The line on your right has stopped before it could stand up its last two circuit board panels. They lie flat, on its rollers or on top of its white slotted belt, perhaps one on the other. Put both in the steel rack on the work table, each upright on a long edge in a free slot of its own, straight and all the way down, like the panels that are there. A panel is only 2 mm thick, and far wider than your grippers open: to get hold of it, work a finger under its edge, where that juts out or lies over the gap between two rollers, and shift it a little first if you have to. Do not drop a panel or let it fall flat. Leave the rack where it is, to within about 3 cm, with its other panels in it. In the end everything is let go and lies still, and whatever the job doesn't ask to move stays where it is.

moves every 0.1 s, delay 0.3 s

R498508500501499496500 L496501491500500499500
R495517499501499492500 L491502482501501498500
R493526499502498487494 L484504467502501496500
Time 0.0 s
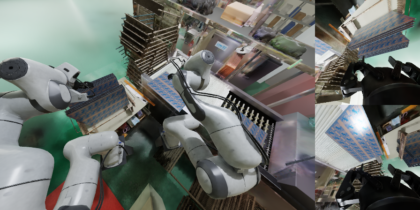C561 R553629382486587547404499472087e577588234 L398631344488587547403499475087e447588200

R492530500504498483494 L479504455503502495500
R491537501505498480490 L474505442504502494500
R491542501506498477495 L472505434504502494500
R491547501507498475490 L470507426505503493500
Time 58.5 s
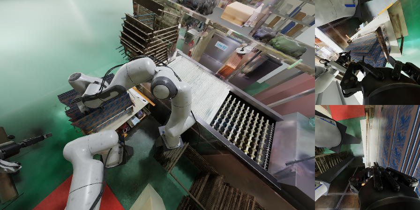C561 R409684334502600497436504577006e522580327 L350668274531573561412547490087e438611184

R501499504500500500521
R501499504501500500512
R502499504
R502500503
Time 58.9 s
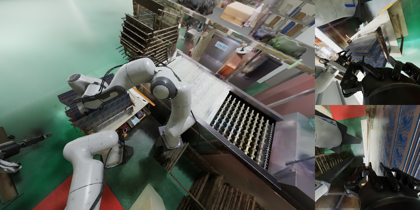C561 R409684333503600497436504576045e522580327 L350668274531573561412547490087e438611184

R502500503
R501500502
hold
hold
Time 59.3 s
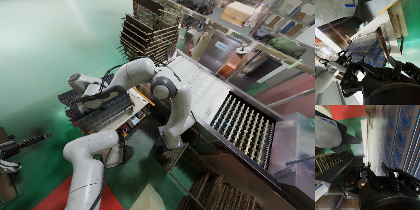C561 R409684333503600497436504577047e522580327 L350668274531573561412547490087e438611184

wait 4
R501488499
R501476499
R501460500
R502447500
R507439503498500501510
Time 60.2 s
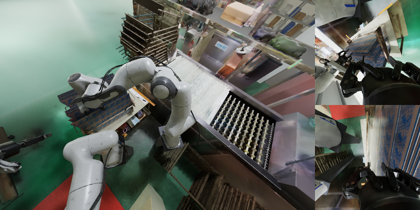C561 R409683334503600498436503576047e523580326 L350668274531573561412547490087e438611184

R512437506498500501510
R518440511498499501524
R523443515498499500516
R523451514498498500525
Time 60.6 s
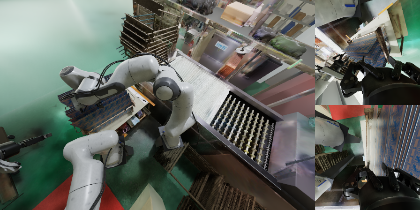C561 R411666336503600499437502577058e527576323 L350668274531573561412547490087e438611184

R521457512498498500515
R516467507497498501512
R512475504497498501500
R508484500497498501500
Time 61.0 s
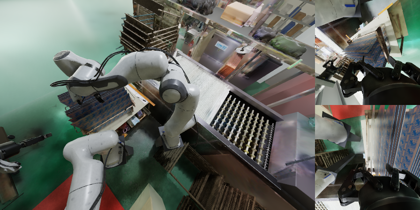C561 R417652341503600500437502577084e532571319 L350668274531573561412547490087e438611184

R504490498497498501500e504496491
R502494496497499501500
R501496497
R501496497
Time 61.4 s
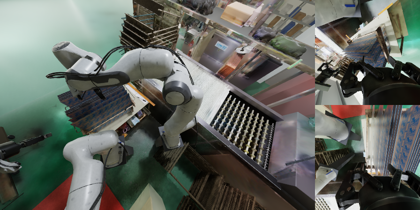C561 R419648342503600499436503577088e534570317 L350668274531573561412547490087e438611184

R501496497
R501496498
R501497499
hold
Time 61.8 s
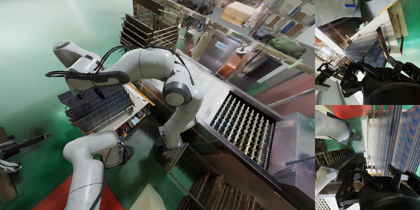C561 R419647342503600498436504577088e534569316 L350668274531573561412547490087e438611184

hold
hold
hold
hold
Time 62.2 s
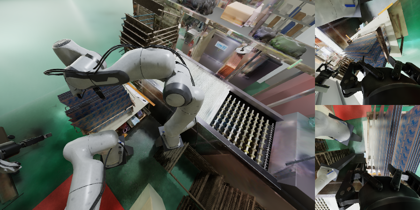C561 R419646342502600497436504577088e534569315 L350668274531573561412547490087e438611184

hold
hold
hold
hold
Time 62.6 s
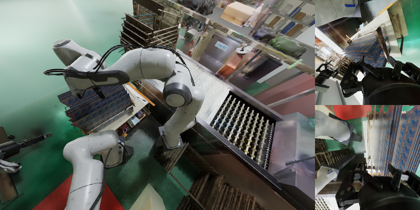C561 R419646342502600497436504577088e535569315 L350668274531573561412547490087e438611184

hold
hold
hold
hold
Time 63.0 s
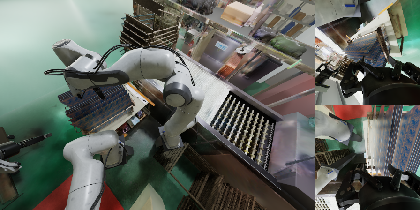C561 R419647342503600497436504577088e535569315 L350668274531573561412547490087e438611184

hold
hold
hold
hold
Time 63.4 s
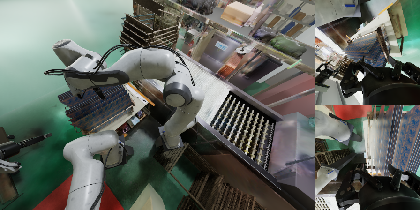C561 R419647342503600497436504577088e535569315 L350668274531573561412547490087e438611184

done
